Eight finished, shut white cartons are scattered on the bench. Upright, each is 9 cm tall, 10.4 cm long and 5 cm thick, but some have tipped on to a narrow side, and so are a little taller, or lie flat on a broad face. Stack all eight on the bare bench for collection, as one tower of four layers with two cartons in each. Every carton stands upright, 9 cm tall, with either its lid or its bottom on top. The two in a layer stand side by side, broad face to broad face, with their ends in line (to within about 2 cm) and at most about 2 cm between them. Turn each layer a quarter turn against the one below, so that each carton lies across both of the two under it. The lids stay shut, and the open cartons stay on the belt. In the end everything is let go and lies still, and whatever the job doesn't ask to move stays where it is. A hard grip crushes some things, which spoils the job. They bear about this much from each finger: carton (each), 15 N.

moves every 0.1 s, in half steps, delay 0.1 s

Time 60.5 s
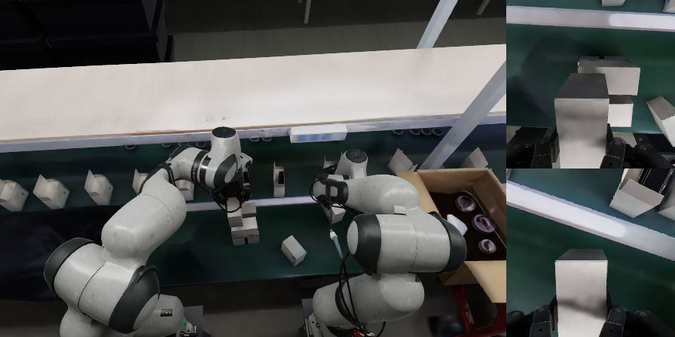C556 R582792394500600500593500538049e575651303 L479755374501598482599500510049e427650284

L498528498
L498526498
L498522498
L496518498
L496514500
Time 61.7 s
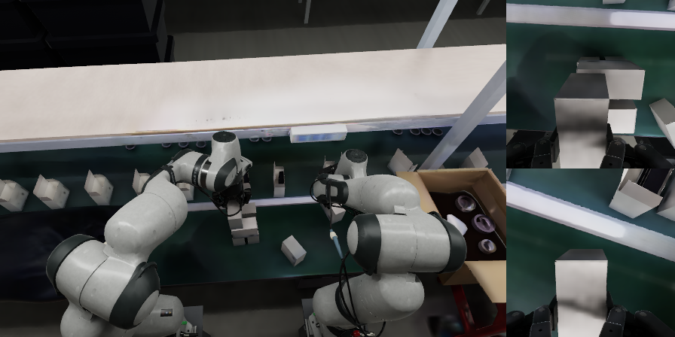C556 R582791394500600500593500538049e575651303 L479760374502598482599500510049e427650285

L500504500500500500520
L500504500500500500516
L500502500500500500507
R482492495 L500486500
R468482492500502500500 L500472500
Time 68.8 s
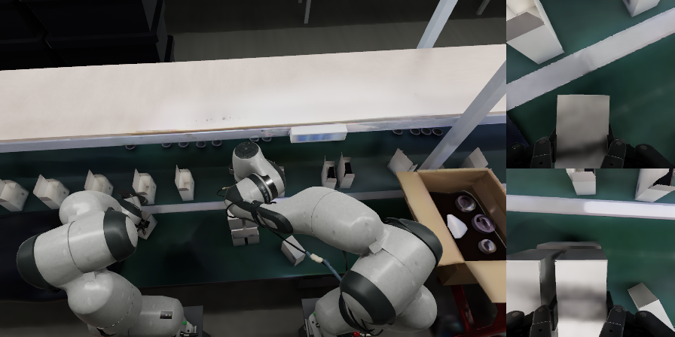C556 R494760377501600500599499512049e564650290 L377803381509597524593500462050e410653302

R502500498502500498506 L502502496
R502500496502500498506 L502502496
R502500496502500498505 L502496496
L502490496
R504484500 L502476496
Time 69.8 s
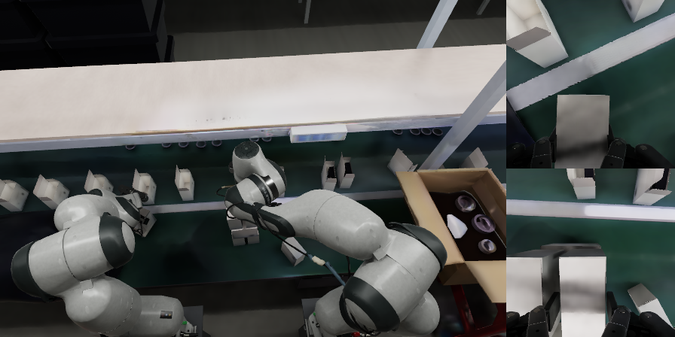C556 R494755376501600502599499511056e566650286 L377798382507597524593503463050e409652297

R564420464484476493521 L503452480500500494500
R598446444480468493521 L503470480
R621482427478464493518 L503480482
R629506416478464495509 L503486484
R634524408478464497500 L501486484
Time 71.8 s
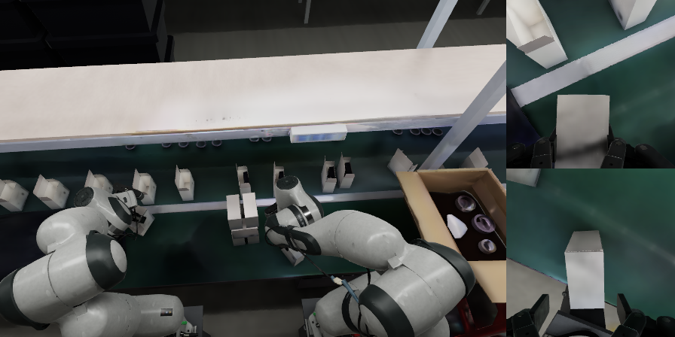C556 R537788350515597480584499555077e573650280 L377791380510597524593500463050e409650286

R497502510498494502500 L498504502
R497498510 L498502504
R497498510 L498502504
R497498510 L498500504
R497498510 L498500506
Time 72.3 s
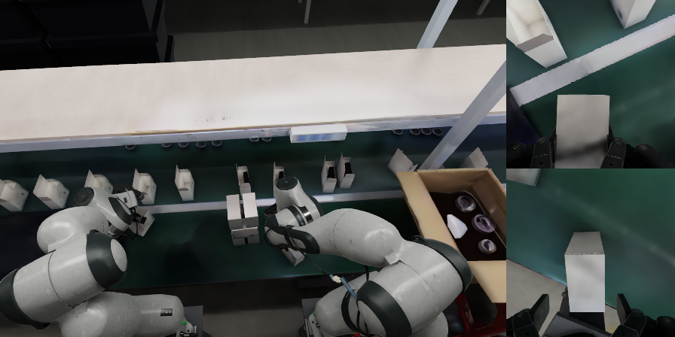C556 R537789350515597479583499556077e572650282 L377791379510597524593500463050e409650286

R498498508 L498498506
R496500506 L498498506
R498500504 L498498504
hold
hold
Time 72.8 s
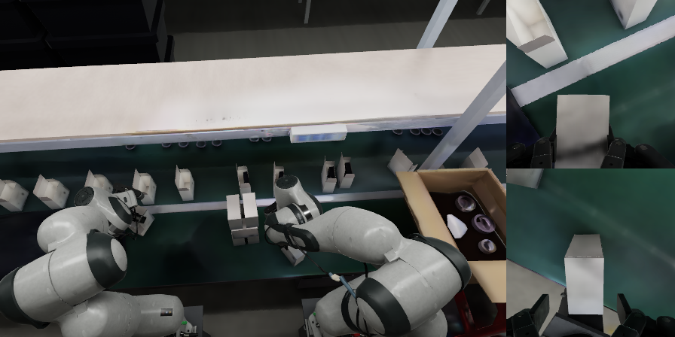C556 R537789351515597479582500557077e572650283 L377791380510597524593500463050e409650287

hold
hold
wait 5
R502510496 L516488501499490492500
R502522494 L530476500497482482500
R504540492 L552458499494470470500
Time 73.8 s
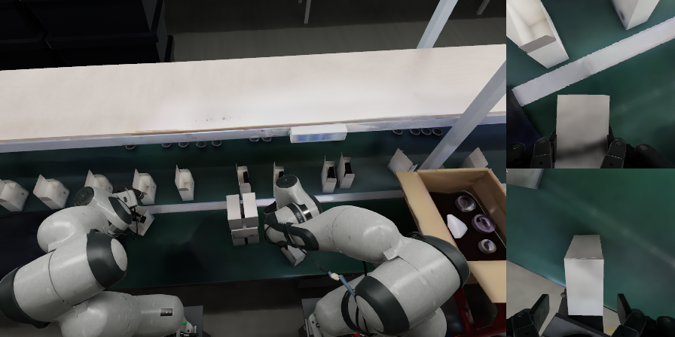C556 R537789352515597479582500557077e572649284 L377791380510597524594499465050e409650286

R507556490500502500500 L570440498493462459500
R506564492 L590418498487450449500
R508566493 L604404496484442441500
R506556494 L613394493480438437500
R506546496 L613392491476436436500
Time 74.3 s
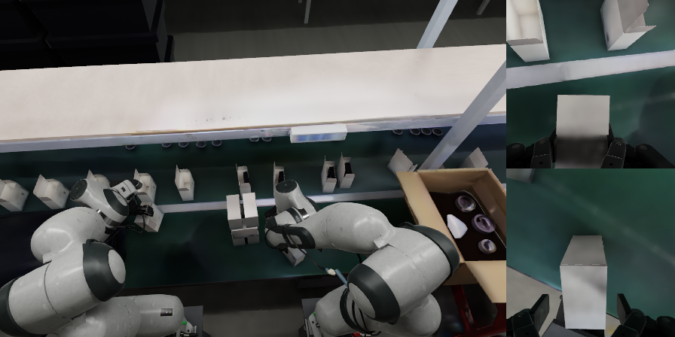C556 R537797350515596478582501558077e569649289 L390782381528594521596473493050e410650280

R506536498 L611390489470438436500
R506528498504504500500 L611392489466440436500
R506520500504506500500 L611392491462442436500
R506514500504506500500 L609392491458442437500
R506510500504504500500 L609392491454446439500
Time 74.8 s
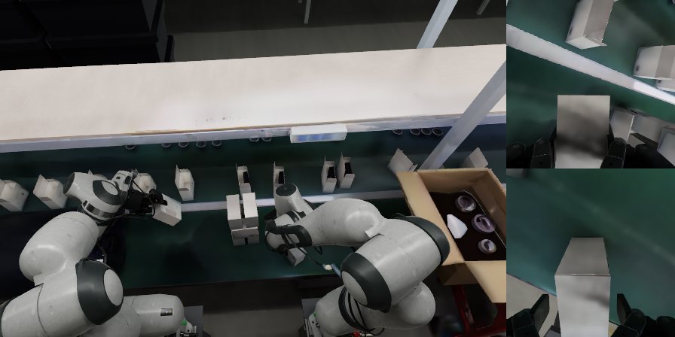C556 R538801350515596477582501558077e567650294 L410765381554582519573443537050e411650272

R504508500504504500500 L607392491450448439500
R504510500504504500473 L607392491448452439500
R504508500504504500473 L607392491446454439500
R506506498502502500477 L607392493442458440500
R504504500502502500486 L607390493440462440500
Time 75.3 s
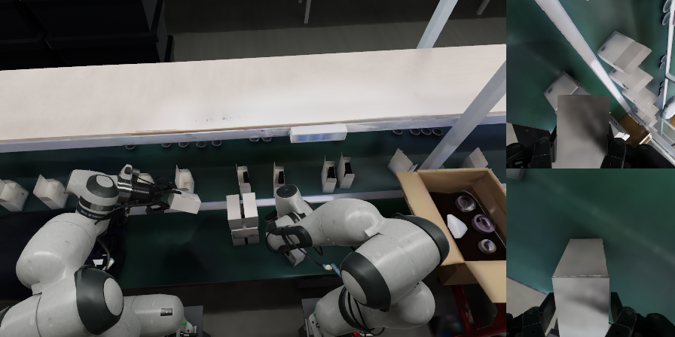C556 R538802350514597478583500556060e567650294 L430749381576563516532442575050e412650269

R502502500500500500495 L613394493437468442500
L621400493437472442500
L627424496443478448500
L628444498449482455500
R498494500 L628476498458488463500
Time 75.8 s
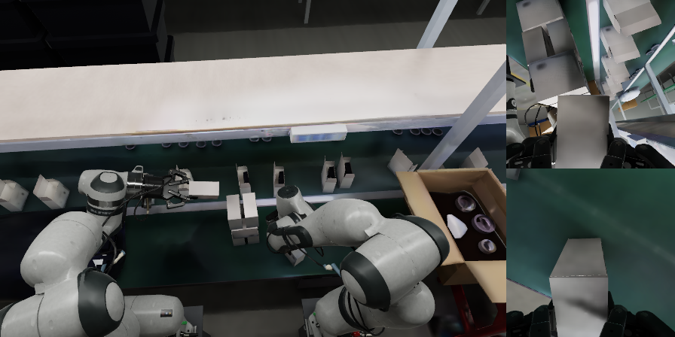C556 R538803350514597479583500556051e567650294 L451733381591539514498472596050e412650269

R498488500 L626498498466492470500
R498474500 L616516503473494476500
R500458500 L606526509477494483500
R500438500 L588526509483494487500
R500420498 L571520510487496489500
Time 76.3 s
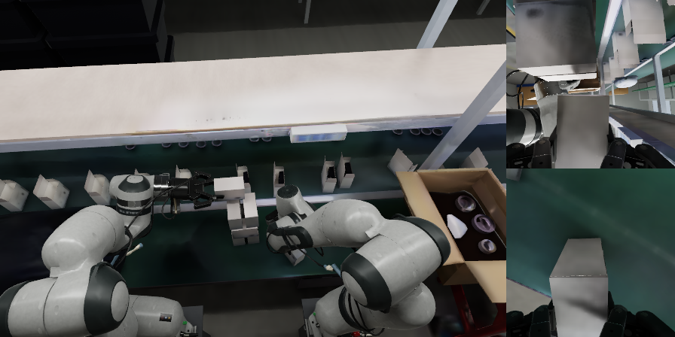C556 R538801350514597479583500556051e568650293 L474734382596526511490494599050e413650274

R498422498 L550512509493496492500
R498430498 L534506508494496494500
R496450494 L520498507
R497466492 L512494507
R497478492 L506490506
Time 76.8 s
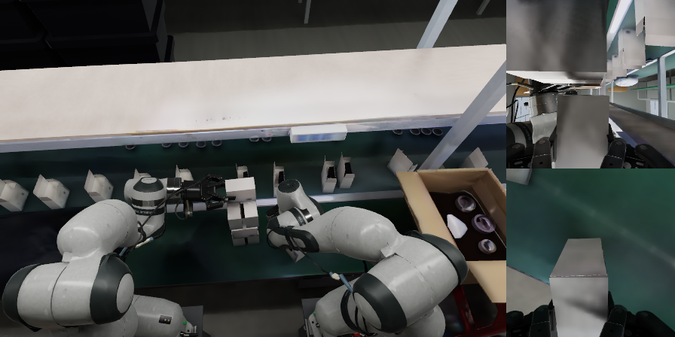C556 R539792351515597480583499556051e571649284 L482738382597523511489500599050e414649279

R497484492 L506490504
R497484492 L506490504
R494486494 L504490504
R492488498 L504490504
R492492498 L502492502
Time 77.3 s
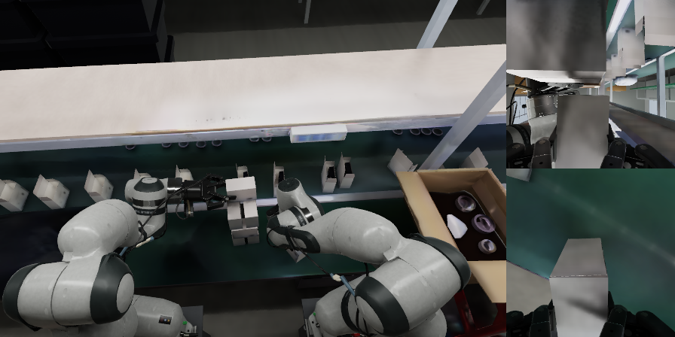C556 R539791350515597479583499556051e572650283 L482738383597523511488501599050e414649279

R494496498 L502492500
R496500498 L500494500
R496502498 L498496498
L498496498
hold
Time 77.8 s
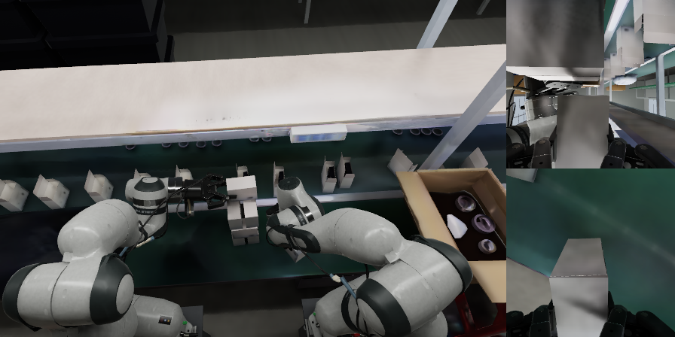C556 R538790350514597478583500556051e573650282 L483737383597522512488500599050e414649279

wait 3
L498502498
L498502498
L498502498
L498506496
L498510496
L500514498
L500518500
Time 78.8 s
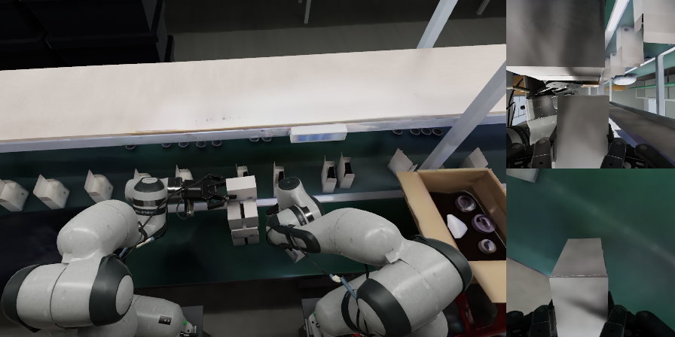C556 R538790350514597478583501556051e573650282 L482737383597522512488500599050e414649279

L500522500
L500526502
L502528504
L502530506
L501528508
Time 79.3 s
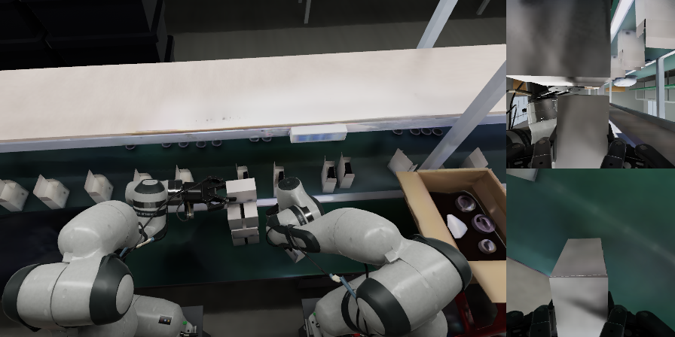C556 R538790349514596478583501556051e572650282 L482740382597523512488501599050e414649279

L501526508
L501520508
L501516508
L501514508
L503512508
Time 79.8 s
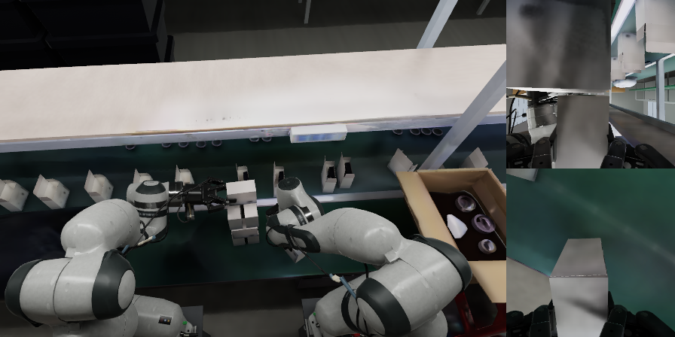C556 R538790349514596478583501556051e572650282 L482742382597523512488501599050e415649281

L503510508
L503510508
L503510508
L503510508
R500488502502498504500 L501510508502500498518
R500474502501494510500 L502506506502502498518
R498438502501486524500 L502502506502502498516
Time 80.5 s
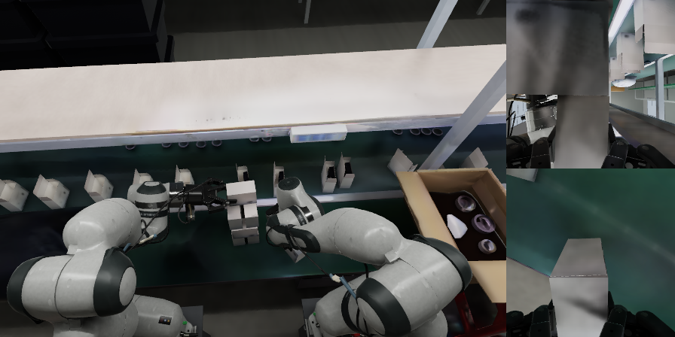C556 R538790350514597478583501556051e573650281 L482744382597523512487500599057e415649283

R498404500502480536500 L502498504500502498506
R498368494503472548500 L490494501
R499346488504468558500 L480494497
R497334484508464563500 L458494491
R497332480510462565500 L443498486
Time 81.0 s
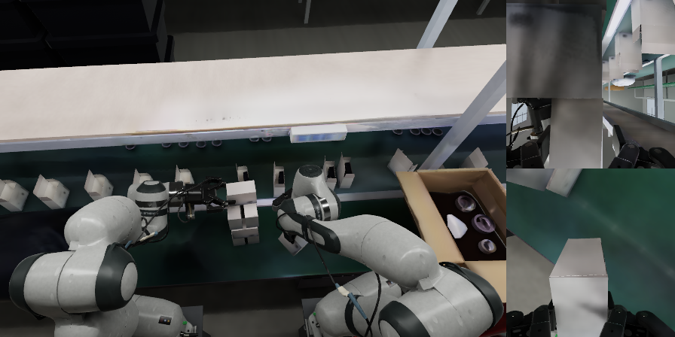C556 R538773352494598479573519565051e583653269 L481744383597522513487500599068e415650284

R493336480514460565500 L429498482
R491340481516460565500 L423498479
R481354487520460567500 L413486477500504502521
R472366492524460570500 L407474476500504502521
R458390499528460572500 L405468476500504502518
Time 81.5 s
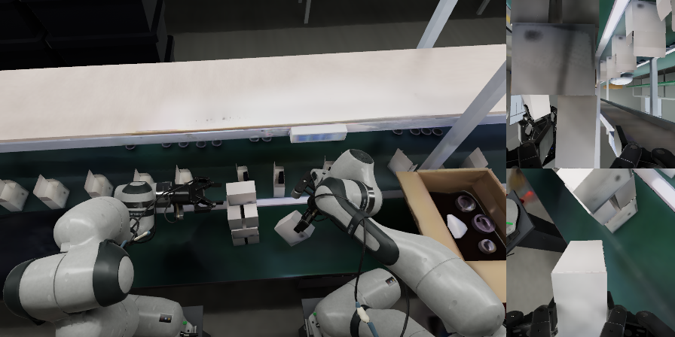C556 R536745352459589483546536581051e600664252 L469743383597521513486500599076e413650284

R450408505530460572500 L405464476500504502509
R437434510534464572500 L417470475
R429452522538468572500 L429478476496504504500
R414474529542472573500 L449486475494504504500
R404492528546474571500 L465492476494504504500
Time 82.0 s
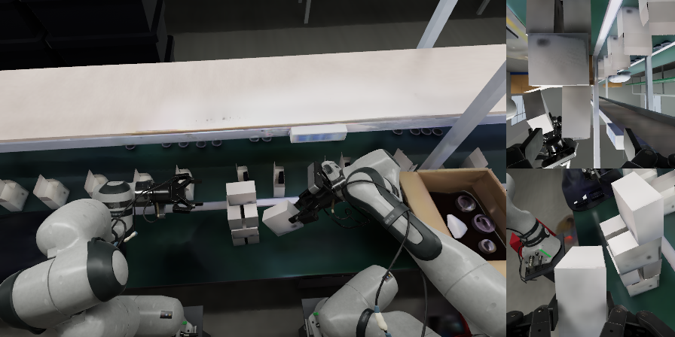C556 R527730355426565485510533594051e614672253 L454739383597520514486497599089e410650283

R392506527544480567500 L479494477494504504500
R386514527542484561500 L487494479494504502500
R390520523535488548500e560510624 L491494479494504502500
R396524522528492538500e542502631 L491494479494504502500
R417526521523496523500 L491494479494504502500
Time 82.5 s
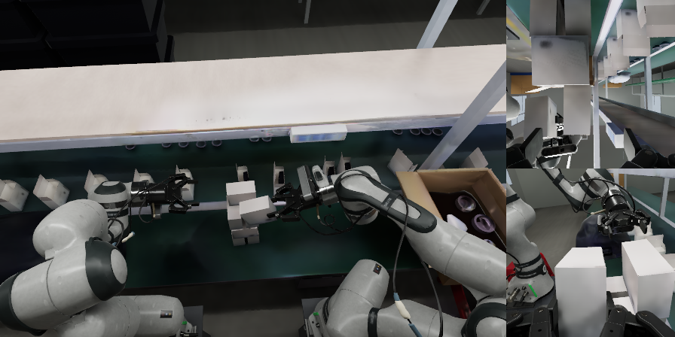C556 R507732361407535488491511599051e628675271 L452739382597521514486497599089e410650283

R433528522519498515500 L491494479494504502500
R455522519515500509500 L491494483496504502500
R471514518512500507500 L495494490
R487502517510500505500 L500494494
R497496518510502503500 L504496496
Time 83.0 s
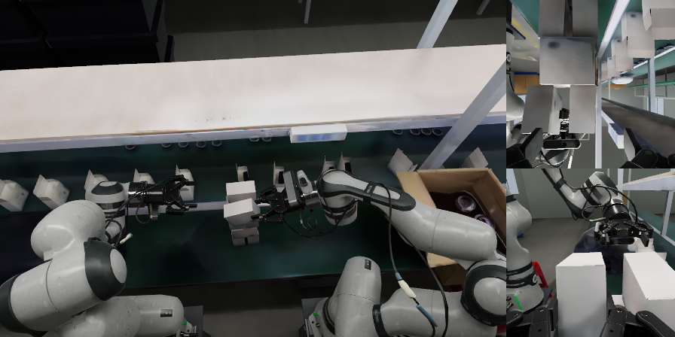C556 R495737362405527487488504599051e631675288 L450739380597521512488500599089e410650282

R503494518510502503500 L504498498
R503496516510502503500
R503496514508502502500
R503496512508502502500
R501496510506500500500
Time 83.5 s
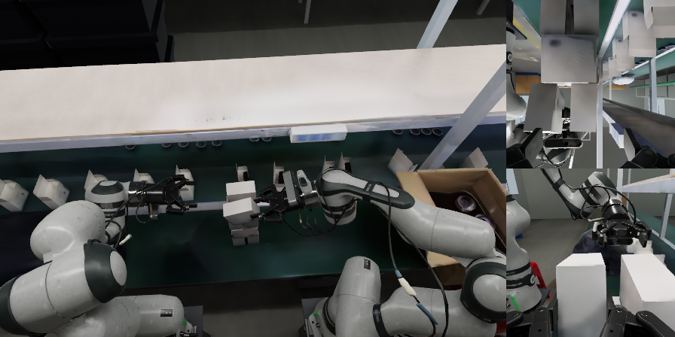C556 R494737363404526488489503599051e631675289 L450738380597522511489500599089e410650281

R501498508
R502500504
hold
hold
hold
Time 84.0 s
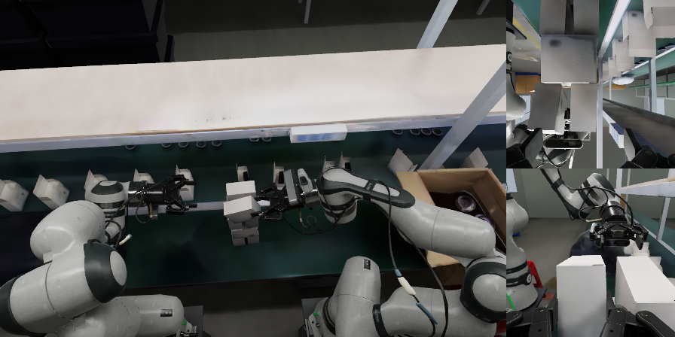C556 R495736365404527489489500599051e631675290 L450738380597522511488500599089e410650281

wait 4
R500498498500500504500
R500496498500500506500
R502498500499498512500
R502498500497498518500
R502498500497498524500
R502498500496498530500
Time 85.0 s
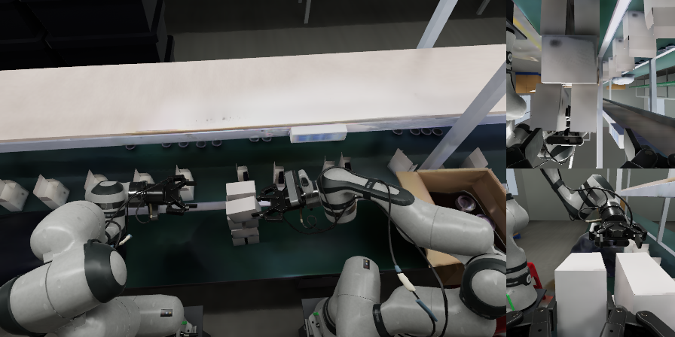C556 R495738365403523489489500599051e631676292 L450738380597522511488500599089e410650281

R500498500496498532500
R500496500496498534500e533546544
R498494500498498534500e529546542
R498494500498498530500
R498492502498498526500
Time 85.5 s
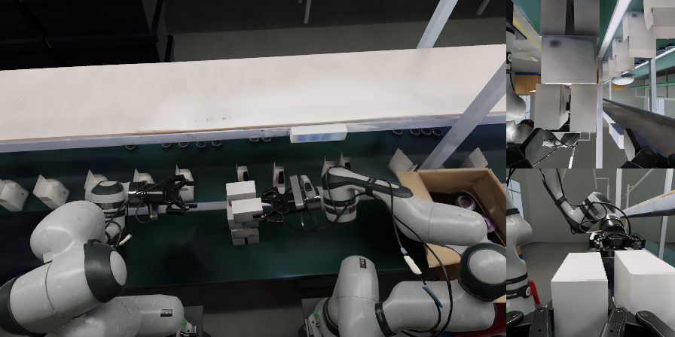C556 R496741366401507488488500599051e635681299 L450738380597522511488500599089e410650281

R498490502499498522500
R498486500499498518500
R498486500499500514500
R498484500499500510500
R498484498500500508500
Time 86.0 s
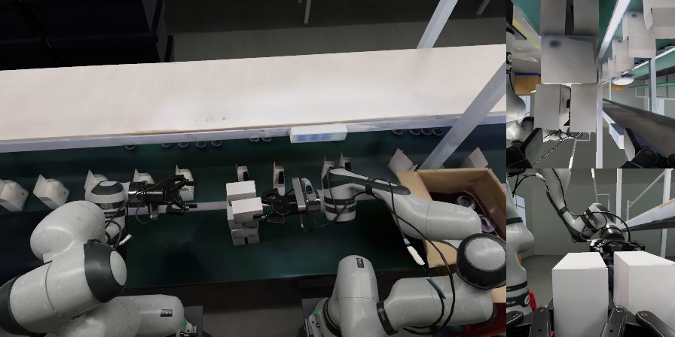C556 R496742366401499487487500599051e637685303 L450738380597522511488499599089e410650281

R496484498500500508500
R496486498500500506500
R498488498500500506500
R498490498
R500494500
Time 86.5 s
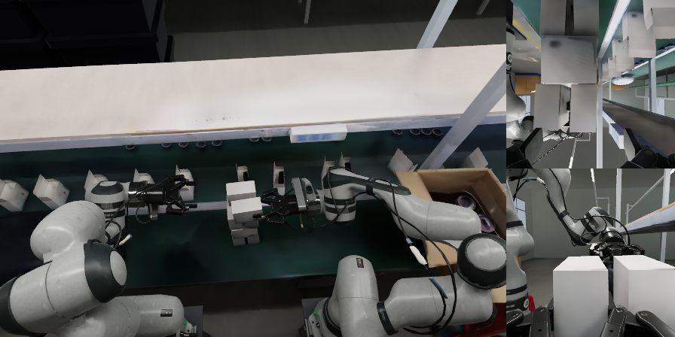C556 R496741366401496487487500599051e638686304 L450738380597522511488499599089e410650281

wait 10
R498504498
R498504500
R496504500
R494504502500504498500
R494504504
R494504506500506498500
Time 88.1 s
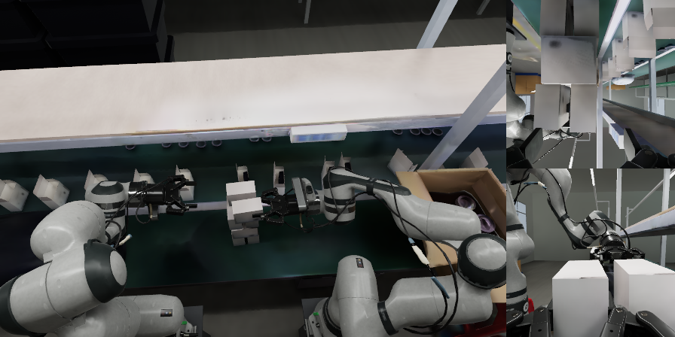C556 R496740366401495487487500599051e639687304 L450738380597522511488500599089e410650281

R492506505500506498500
R492506505500506498500e496494502
R492506505500506496500e496494502
R492508505500506496500
R494508504500506494500
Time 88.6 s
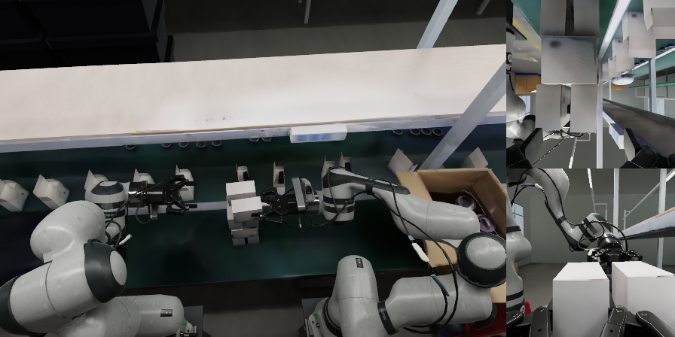C556 R495739366401493489489500599051e639687305 L450738380597522511488500599089e410650281

R494508502500504494500
R496508502500504494500
R496508500500504494500
R496508500500504494500
R498508498
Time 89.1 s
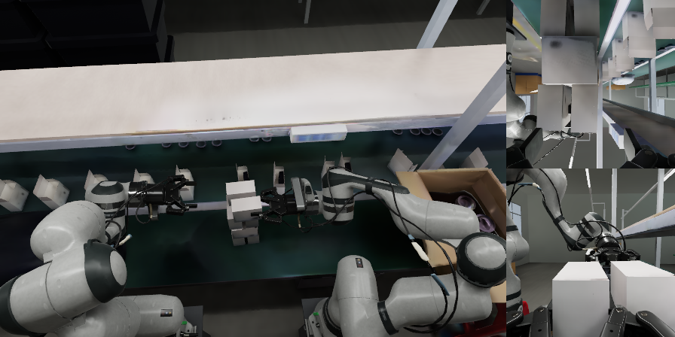C556 R494740367401494490490500600051e639687305 L450738380597522511488499599089e410650281

R500506498
R502504500
R504502500
R504502500
hold
